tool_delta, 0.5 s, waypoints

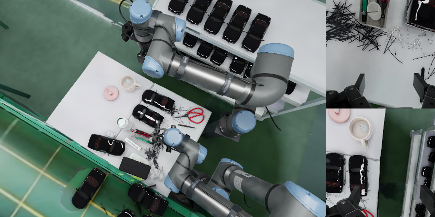R -70 855 437, 0 100 0, 39 -1 92, 87. L 47 1086 33, 0 100 0, 22 0 98, 74. Camera 1212, 0 98 19, 100 0 0

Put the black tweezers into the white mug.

R500500500500500500499 L382609551500500498501
